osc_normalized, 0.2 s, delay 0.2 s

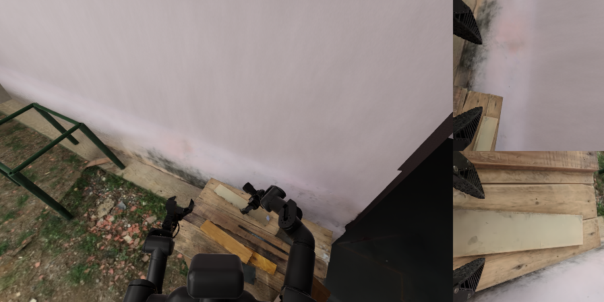R 626 -135 21, 27 41 -87, 83 -56 0, 92. L 594 237 154, 95 -11 -28, -12 -99 -1, 95. Camera -63 -33 1232, 70 2 -71, 5 -100 2

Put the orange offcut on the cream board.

[-0.161, 0.047, 0.061, 0.009, 0.016, 0.013, -0.78, 0.000, 0.000, 0.000, 0.000, 0.000, 0.000, -1.00]
